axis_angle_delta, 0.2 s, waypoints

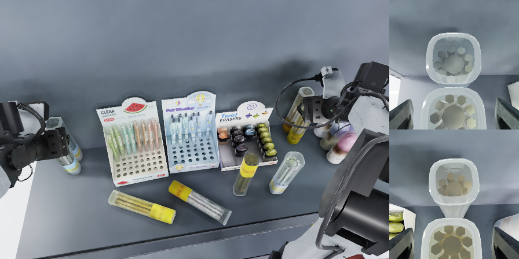R 392 -443 158, 70 1 -72, -2 -100 -3, 67. L 394 263 165, 70 1 -71, -1 -100 -2, 71. Camera -25 -35 708, 58 -10 -81, -17 -99 0

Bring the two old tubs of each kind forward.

right position: 0.0 0.0 0.0; gripper: 6.2
left position: 0.0 0.0 0.0; gripper: 6.6
